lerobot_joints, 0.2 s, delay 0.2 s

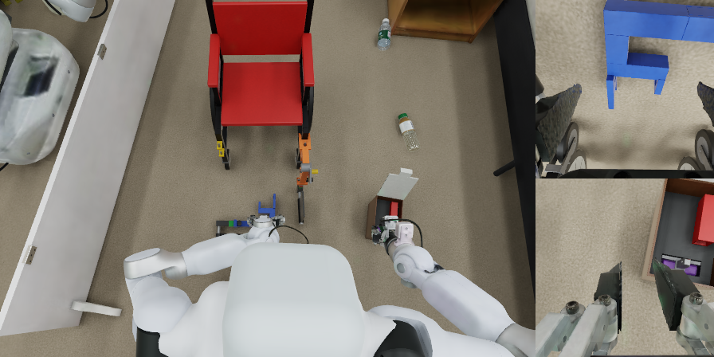R joints -96 13 21 120 82 -16 27, 338 -341 217, 52 7 -85, 7 -100 -5, 25. L joints 35 -64 44 -93 93 -9 66, 392 44 81, 47 -1 -88, -9 99 -5, 92. Camera 45 21 1440, 35 2 -94, 6 -100 0
{"right_j1.pos": -95.8, "right_j2.pos": 12.5, "right_j3.pos": 20.6, "right_j4.pos": 120.2, "right_j5.pos": 82.1, "right_j6.pos": -16.4, "right_j7.pos": 27.4, "right_grip.pos": 24, "left_j1.pos": 35.4, "left_j2.pos": -63.7, "left_j3.pos": 44.1, "left_j4.pos": -93.5, "left_j5.pos": 93.2, "left_j6.pos": -9.1, "left_j7.pos": 65.7, "left_grip.pos": 91}

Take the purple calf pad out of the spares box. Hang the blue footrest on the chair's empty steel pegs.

{"right_j1.pos": -91.6, "right_j2.pos": 19.4, "right_j3.pos": 17.3, "right_j4.pos": 111.4, "right_j5.pos": 82.9, "right_j6.pos": -16.4, "right_j7.pos": 30.2, "right_grip.pos": 24, "left_j1.pos": 34.7, "left_j2.pos": -64.9, "left_j3.pos": 47.0, "left_j4.pos": -91.9, "left_j5.pos": 96.9, "left_j6.pos": -9.4, "left_j7.pos": 66.2, "left_grip.pos": 92}
